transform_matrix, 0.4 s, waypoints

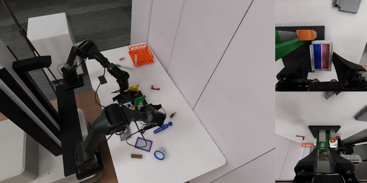R 368 -125 112, -2 77 -64, -100 -3 -1, 26. L 290 -6 36, 0 -11 -99, -100 -2 0, 60. Camera 134 -627 959, 22 58 -78, 93 -36 0
right matrix: 0.028 -0.999 -0.019 0.368 -0.643 -0.032 0.766 -0.125 -0.766 -0.009 -0.643 0.112; gripper: 0.026
left matrix: 0.021 -1.000 -0.001 0.290 -0.993 -0.021 -0.113 -0.006 0.113 0.003 -0.994 0.036; gripper: 0.060

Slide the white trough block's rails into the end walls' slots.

right gripper: 0.027
left matrix: 0.030 -1.000 0.008 0.294 -0.992 -0.031 -0.121 -0.009 0.121 -0.004 -0.993 0.041; gripper: 0.020
